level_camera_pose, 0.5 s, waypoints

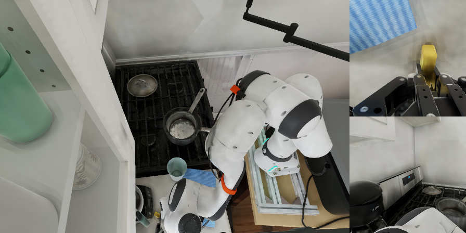R -56 950 105, -29 94 17, -47 2 -88, 16. Camera 966, 0 83 55, 100 0 0
R486737276471594517453502412016

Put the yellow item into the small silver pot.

R490725274471595515453500412000
